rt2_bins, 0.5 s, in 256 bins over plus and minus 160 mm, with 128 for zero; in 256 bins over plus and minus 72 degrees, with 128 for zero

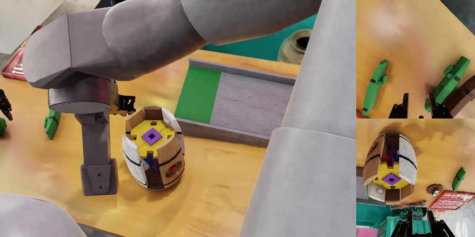R 388 26 237, 48 18 -86, -21 97 8, 26. L 447 367 85, -5 -18 -98, -61 79 -11, 35. Camera 12 -202 725, 60 17 -78, 19 -98 -8

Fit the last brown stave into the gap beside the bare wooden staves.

0 99 145 136 104 111 215 160 119 187 125 149 109 78 132
